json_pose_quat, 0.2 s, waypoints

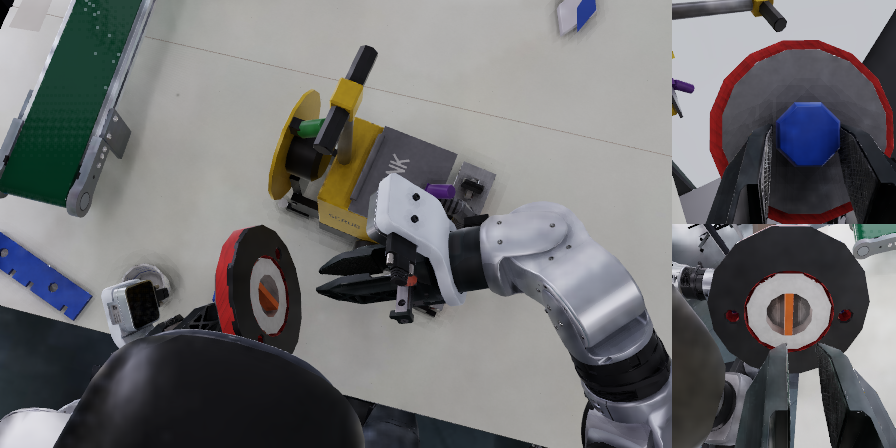R 181 -8 244, -26 87 -41, 93 10 -36, 14. L 149 81 202, 66 -54 51, -46 24 85, 34. Camera 83 -36 761, 27 7 -96, 24 -97 0
{"right": {"position": [0.181, -0.008, 0.244], "rotation": [0.490, -0.631, -0.556, -0.229], "gripper": 0.014}, "left": {"position": [0.149, 0.081, 0.202], "rotation": [0.765, 0.456, 0.188, 0.413], "gripper": 0.034}}

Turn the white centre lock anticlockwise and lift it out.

{"right": {"position": [0.172, 0.008, 0.235], "rotation": [0.495, -0.627, -0.557, -0.229]}, "left": {"gripper": 0.020}}
